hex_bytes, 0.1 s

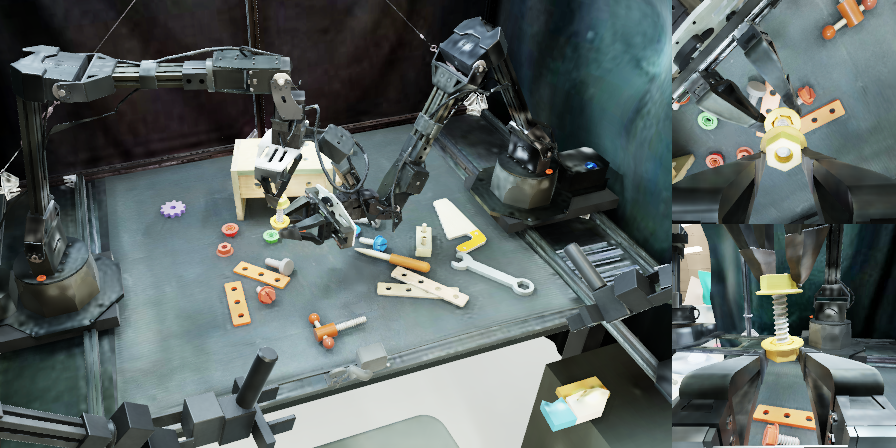R -98 683 878, -87 -15 -46, -47 1 88, 24. L -99 617 877, -5 100 1, -24 0 -97, 24. Camera 831, 0 61 79, 100 0 0

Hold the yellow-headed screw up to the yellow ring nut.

8027F8802800800800C158047F07FD800801AC5C65
